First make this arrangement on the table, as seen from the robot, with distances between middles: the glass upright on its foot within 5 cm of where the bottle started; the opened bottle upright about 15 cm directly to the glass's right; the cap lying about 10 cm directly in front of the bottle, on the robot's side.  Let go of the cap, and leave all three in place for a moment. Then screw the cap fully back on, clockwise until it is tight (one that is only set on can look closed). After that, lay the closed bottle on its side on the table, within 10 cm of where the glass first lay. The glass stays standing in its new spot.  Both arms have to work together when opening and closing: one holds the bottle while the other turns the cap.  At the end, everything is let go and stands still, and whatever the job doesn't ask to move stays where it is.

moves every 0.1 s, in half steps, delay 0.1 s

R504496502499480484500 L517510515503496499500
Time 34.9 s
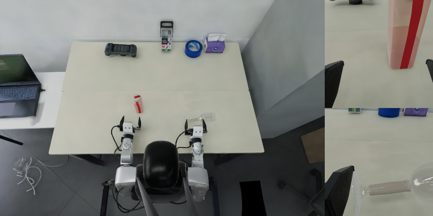C566 R549743336502516599600494499082e548739244 L463747342504517598600500496082e462741250

R508494502498462468500 L535518529503492499500
R513492502497450456500 L547522539504492500500
R511494501497468474500e552482508 L534514526504496502500e514504525
R508496502498486490500e522492505 L516506513e494500513
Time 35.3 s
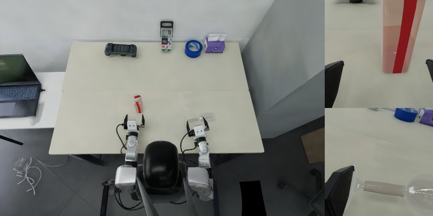C566 R550742336484519597595476520082e557737245 L468750346499516599600498501082e466742254

R511496501499480484500 L524508519504496500500
R517494502499462466500 L524504519504498497500
R521492504497452456500 L519502512
R522492505497450456500 L505496503
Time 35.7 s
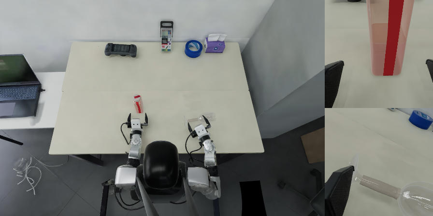C566 R551742336468524592584463539082e564733247 L471752349498516599600498503082e467742257

R523494503497450456500 L503494504
R526504502499450457489 L504494502
R528510503500450455489 L504494502
R529520501498450454483 L504494502
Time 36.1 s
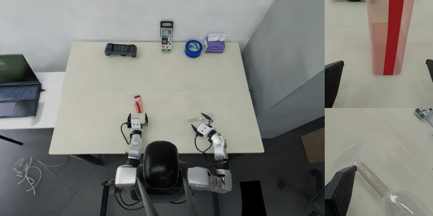C566 R552742336447536577555445563075e574726255 L471752349498516599600498503082e467742257

R530526499497450452488 L501494503
R530528499497450452483 L501496503
R531528500497450452488
R532528498497450452483
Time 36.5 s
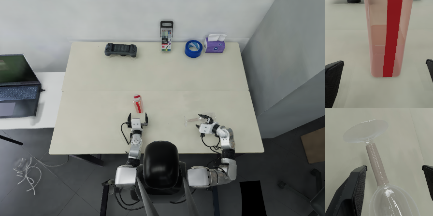C566 R554746337436553556513436575053e578721266 L472751349498515599600499502082e466742257

R535528497497450452488
R530520497498470468494
R525510495498490486500
R519500498
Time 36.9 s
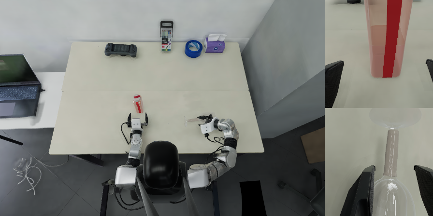C566 R557751336437568538477438575039e577717277 L472752349498515599600499502082e466742257

R515490505
R515488510
R515486510
R511486510
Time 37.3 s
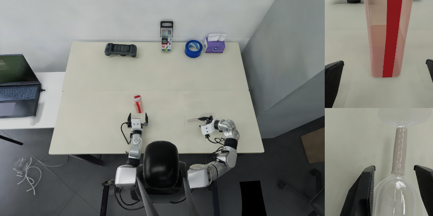C566 R558751336438569537476439575039e577717277 L472752349498515599600499502082e466742257

R506490505
R503492504
R501494503
R499496502
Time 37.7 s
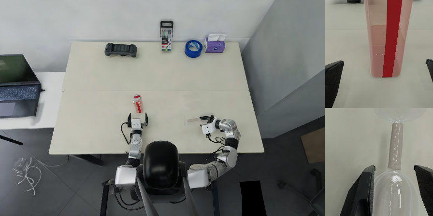C566 R559750336439569538477438575039e577716277 L472752349498515599600499502082e467742257

hold
hold
R485512512498506499500 L500502522
R470526523498514499500 L500504545
R460544527496518496500 L497510555
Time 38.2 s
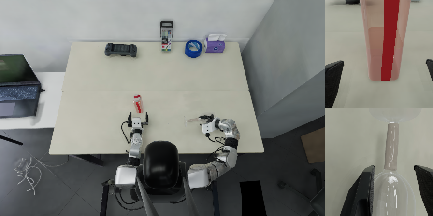C566 R558750338439568540480437575039e577717277 L473751352499514599600499501082e467742260

R459552524496518496500 L493518550
R472538520496514496500 L492518547
R485528512497508496500 L493516546
R494516504499504497461 L495512529499498497460
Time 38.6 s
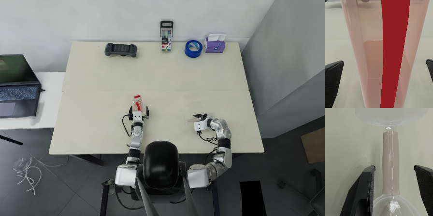C566 R552756342444570545487439578039e574721277 L473752361499514599600500501082e467741269

R494510499499500497462 L495510511499498497460
R496508498498500499477 L495504502499498497460
R496506498498498499485 L496498503501498498460
R496506498498498499485 L497498501499498497460
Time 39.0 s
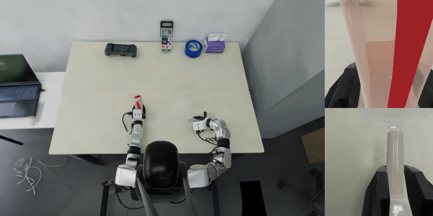C566 R552757343445570546488439578016e574722277 L472754364498515599600500502043e467740272

R495506497498498499485 L499498502501500498460
R495506497 L499498502501500498460
R496506498
R496506498
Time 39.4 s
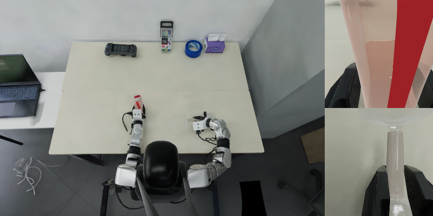C566 R551757343445570545487439578016e574722277 L472754364498515599600499503043e467740272

R498504499
R499504497
R499504497
R499504497
R499504497
R499504497
R499474493507494495490 L499478497
R500444491514488489490 L496454494
R479432498527478482490 L488450479500506500490
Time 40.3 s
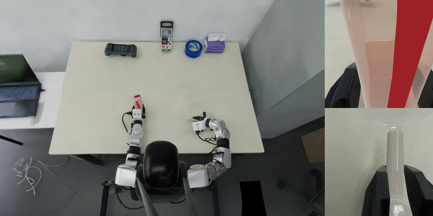C566 R551757341445571544484440578016e574722277 L471752364497515599600499503043e466740272

R458428512539474481490 L484460465500510500490
R430450519546466476490 L475478447498514499490
R419466522548464471490 L471484438501516498490
R408468523549462469490 L465490431501518498490
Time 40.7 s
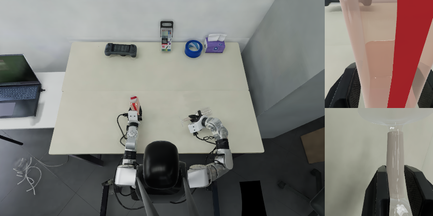C566 R542749342446569548463429560016e575721276 L467747357503516599600499497043e462741265

R406464522549460469490 L465490431503518499490
R408466523549462469490 L463488432504518497490
R407470520549462469490 L461484431505518498490
R407478520549462469490 L459484430505518498490
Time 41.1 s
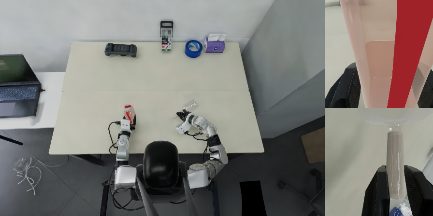C566 R525744346446565554439426528016e570723282 L461748344514517597599499486043e456740253

R407480520549462469490 L457486429505516498490
R407484520547462468490 L469486455505510498490
R409486521547462468490 L480486481
R409490521547462468490 L491490496
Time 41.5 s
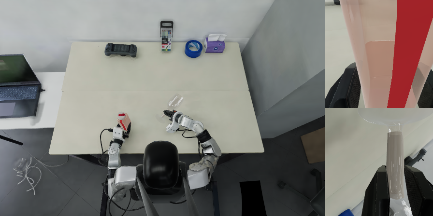C566 R507741349443559557424435491016e563723289 L456747334524516596597498476043e452737244

R411496520547462468490 L491496496
R410494522547462468490 L491496496
R410494522547462468490 L491496496
R412492523547464468490 L493498496
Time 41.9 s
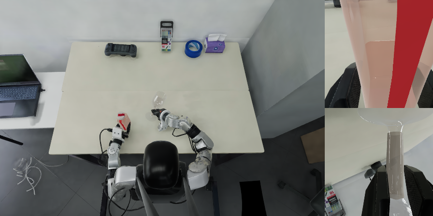C566 R490741351439554558421457457016e554720297 L455746334524515596597498476043e451737244

R414490524547464470490 L495500497
R426496528544468475490
R438506529541472476490e449460526
R461522528531480482490e462470517
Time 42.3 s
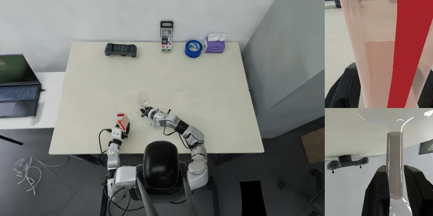C566 R474741354435551557428485432016e543715303 L455746334523515596597498477043e451737244

R477532524524486488490
R489538517513492496490
R495530515510496498490
R498524513506498501490
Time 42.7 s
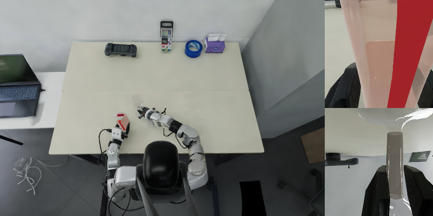C566 R470749356434549557434497425016e537713304 L455746334523515596597498477043e451737244

R502524510
R504522504
R509520500499500493490e498494504
R510520498497500492490e500492504
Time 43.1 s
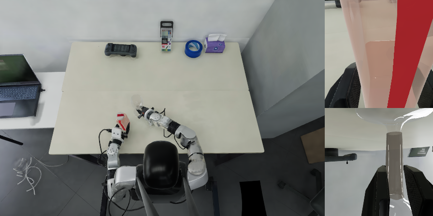C566 R468749358432544558435499424016e535714303 L455746334523515596597498477043e451737244

R511520496496502494490
R512520499496502496490
R513518497494502495490
R513520497495502493490
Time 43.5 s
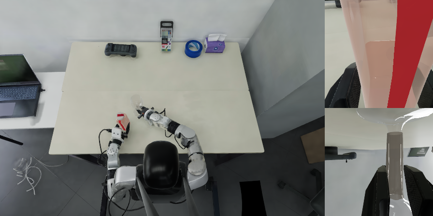C566 R468749358432543559435500424016e535713304 L455746334523515596597498477043e451737244

R513520497495502493490
R507512499495500493490
R503506499494500495490
R503506499494500495531
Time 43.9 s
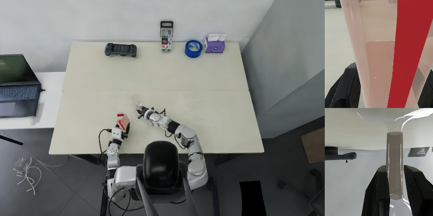C566 R468749358432544559435500424016e535713304 L455746334523515596597498477043e451737244

R504506500496502496531
R502500501498502499523
R498490504502500501505
R496490503
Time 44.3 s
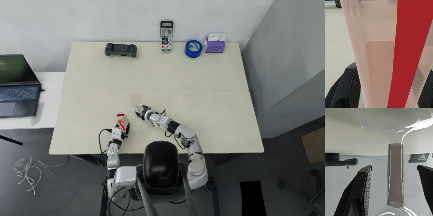C566 R469752357434548558434500425045e535713304 L455746334523515596597498477043e451737244

R497490505
R497490505
R525486481487510513500
R552482455471520526500
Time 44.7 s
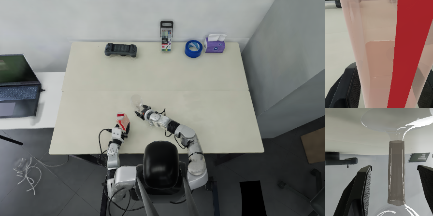C566 R470751357434548558434499425045e537713304 L455746334523515596597498477043e451737244

R557468437450532546500e602510484
R540450433439538559500e584512475
R540442444426542570500
R547440452420540574500
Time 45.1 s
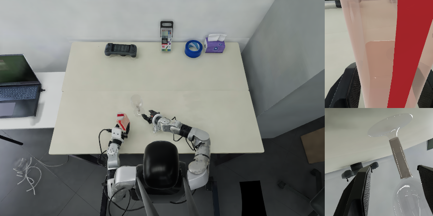C566 R482748348435549558424462447045e552715301 L455746334523515596597498477043e451737244

R565436468416526578500
R579440472414510582500
R592444477411496587500 L550502498500514500490
R597444477411490592500 L599502498500528500490
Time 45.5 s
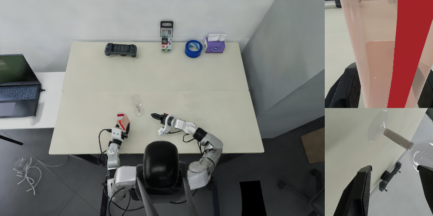C566 R496742343423546544446416492045e566716293 L455745334524515596597498476043e451737244

R593442484413496593500 L636502497500538500490
R590440490416504592500 L644504499499540502490
R565436508419528580500 L638508511497536501490
R541434521420548570500 L632510522496530503490
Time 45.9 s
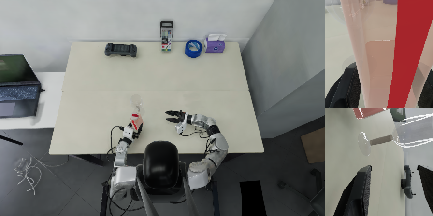C566 R511735340406519527493409541045e571712290 L476745334544513589590498456043e454738247

R510438530416566556507 L619518549496516503490
R489444535410574549507 L609528568496508504490
R480452535409576544508 L601532584496502504490
R481462533406576540505 L597534587494500504490
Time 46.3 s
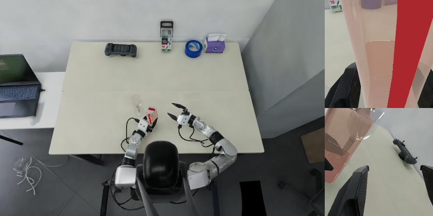C566 R514724345415507553538437568052e577708284 L494745342552512585586498448043e459741258

R484462532407578538506 L582534573496498504490
R488468528404576535500 L569532559
R495490511434548520500e468500542 L544536533
R505506498465522507500e485510517 L530534515
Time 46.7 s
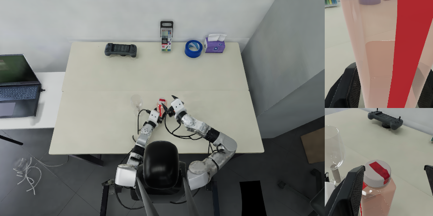C566 R509714352446528579581494558059e575702291 L508751357550515585587497450043e468740274

R516506504491510500500 L518518505
R513496506 L517504502
R508496506 L514504498
R506496505 L514504498
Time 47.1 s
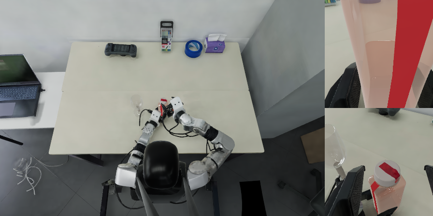C566 R510715351450535579585500553060e573703293 L509754358549514586587498450043e470739276

R505498503 L514504498
L514504498
L514504498
L510504498
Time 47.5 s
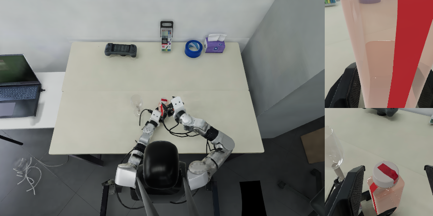C566 R510715352451535580585500552060e573703292 L509754358549514586587499450043e470739277

L507502499
L504502497
hold
hold
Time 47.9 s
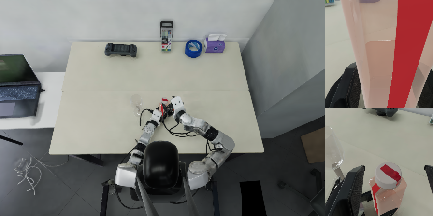C566 R510715352451535580585500552060e573703293 L510754358550514586587499450043e470739277

hold
hold
R487522518489520495500
R474546534478540491500
R474566534468550488500
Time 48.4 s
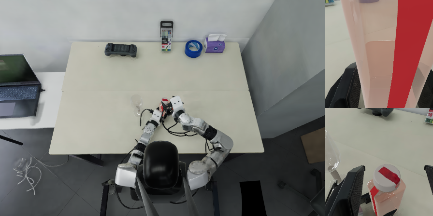C566 R509716353457537582589501546060e570704295 L510754358550514585586499450043e470739277

R497574532466554483500
R506550519478534487500
R507522508490516493500e476512508
R505506503497504496500e494510499
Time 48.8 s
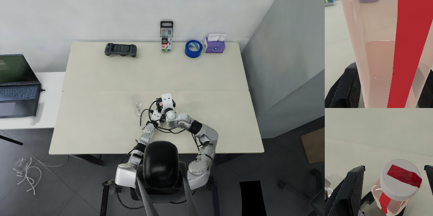C566 R506726358480553583597500523060e558707302 L510754358550514585586499450043e470739277

hold
R499496502
R497496501
R497496501
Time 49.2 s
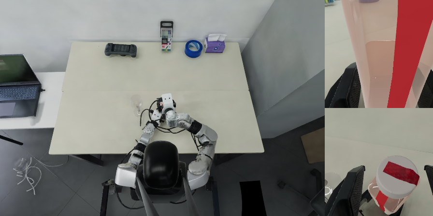C566 R506726357482554582598500522060e557708302 L510754358550514585586499450043e470739277

hold
hold
hold
hold
R501498498502500501460
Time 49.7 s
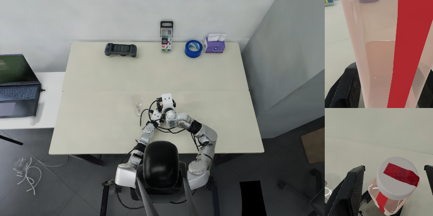C566 R506726358482554582598499522060e557708302 L510754358550514585586499450043e470739277

R505498498502500501460
R504498497500480500460 L500500500500502500490
R497498496499458502463 L500500500500504500490
R496500496499446502463e537486485 L502500501500508500490
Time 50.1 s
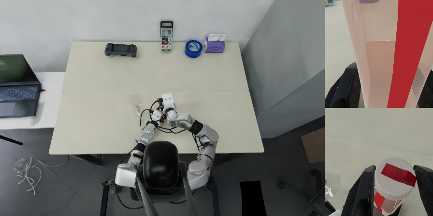C566 R507726357477553581596499528038e559708302 L510754358550514585586499449043e470739277

R496500496500442500463e531486487 L499500502500508500490
R495498497500442500490 L499500502500508500490
R496500496498440499490 L499500502500508500490
R496500496497442501490 L499500502498508499490
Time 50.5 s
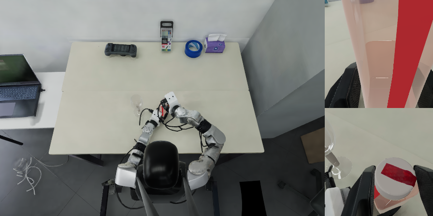C566 R507726357450554568581499559038e565704299 L511754358554514583584499445043e469738278

R496498496499442502490 L499500502498508499490
R496498496499442502490 L499500502500508500490
R497500496499442502490 L499500502500508500490
R499498497499440502490 L499500502500508500490
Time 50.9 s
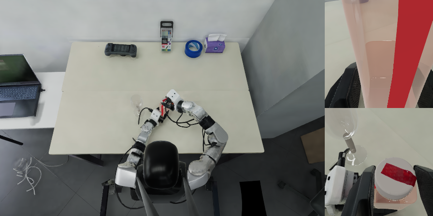C566 R506726356430554546555501583038e565700300 L511754358559514580581499441043e468738279

R499498497501440503490 L499500502500508500490
R501498498502442501490 L501500503500508500490
R501498498502442501490 L502500501500508500490
R504492500502464501490 L502500501497506501490
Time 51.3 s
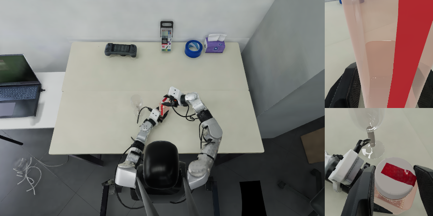C566 R506725356417553517522502598038e559697304 L511754358562514577578499438043e467738280

R509488500503484499490
R505472498
R504462500
R504470500
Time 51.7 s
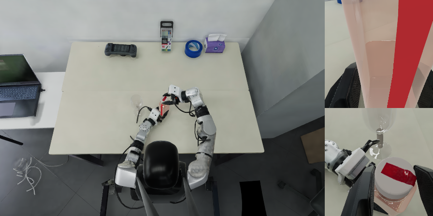C566 R505722356416553508510500600038e553696307 L511754358563514576577499436043e467737280

R504486500
R504496500
R504496502
R505496503
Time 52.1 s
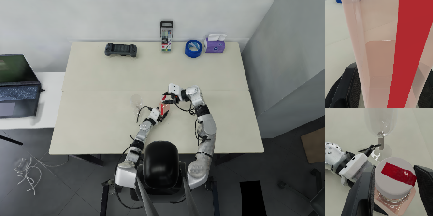C566 R505720356416554507509500600038e553694307 L511754358564515576576499436043e467737280

R505496503
R502496501
hold
hold
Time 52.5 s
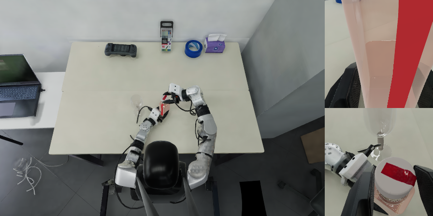C566 R506720356416553508510501600038e554694307 L511754358564515575576499436043e467737281

hold
hold
R525504463500506500490
R551508425500512500490
R541526400499512502490
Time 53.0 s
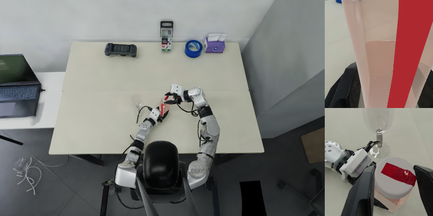C566 R511721354417554512515501599038e559694304 L511754358564515575576499436043e467737281

R506538400500508504490
R488566422502512505490
R485584441503518504490
R479596453504520504490
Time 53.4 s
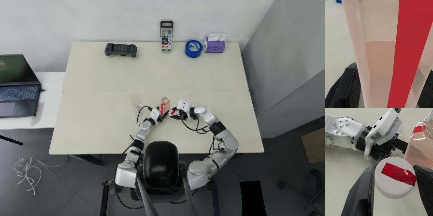C566 R516732338419555519525503597038e576699290 L511754358564515575576499436043e467737281

R481600461507524504490
R478600473506520501490
R470592480507516499490
R469576495505510498490e475564492
